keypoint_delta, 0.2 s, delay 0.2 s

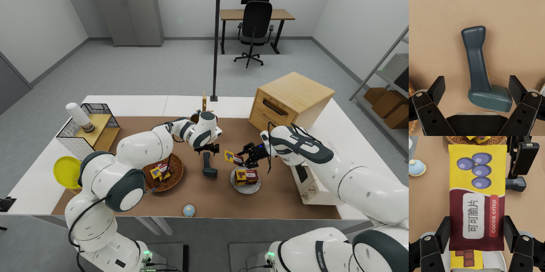R 186 772 489, -74 67 5, 6 0 100, 66. L 8 859 586, -1 100 5, 100 1 -10, 87. Camera 964, -1 76 65, 100 1 0

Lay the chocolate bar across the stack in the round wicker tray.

R477491506539531530531532451 L455456466506496466511503525
